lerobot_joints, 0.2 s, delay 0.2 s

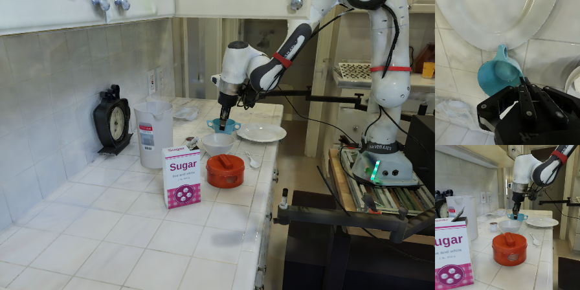R joints -13 11 11 -130 -28 149 19, 579 -43 59, 18 -21 -96, -1 98 -21, 4. Camera 393 1181 523, 15 -90 -40, -99 -17 1
{"j1.pos": -13.0, "j2.pos": 11.1, "j3.pos": 11.0, "j4.pos": -129.7, "j5.pos": -28.1, "j6.pos": 149.3, "j7.pos": 19.0, "grip.pos": 5}

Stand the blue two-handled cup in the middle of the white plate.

{"j1.pos": -13.4, "j2.pos": -2.4, "j3.pos": 11.1, "j4.pos": -138.1, "j5.pos": -21.6, "j6.pos": 143.6, "j7.pos": 18.6, "grip.pos": 0}
